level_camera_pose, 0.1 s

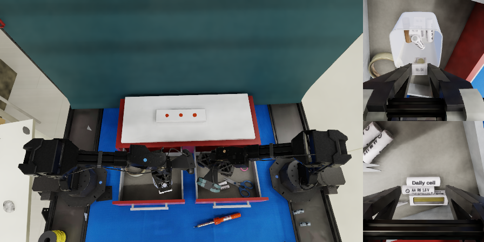R 136 970 207, -1 100 -2, -93 0 38, 61. L -87 874 157, -10 100 -3, 26 0 -96, 19. Camera 1012, 0 91 41, 100 0 0
R534742302499600498407500538061 L478718289490600497526500404019

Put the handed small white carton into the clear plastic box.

R534744302498600498407499538061 L478720289491600497526500403005
